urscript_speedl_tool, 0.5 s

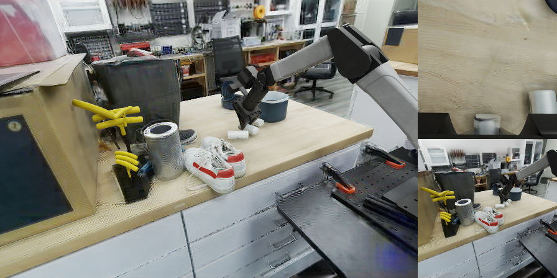R 124 382 777, -35 81 47, 80 0 60, 26. Camera 404, -4 48 87, 100 8 0

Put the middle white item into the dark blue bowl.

speedl(in_tool([0.106, 0.081, -0.147, -0.14, 0.03, 0.19]), a=5)
rq_move(255)
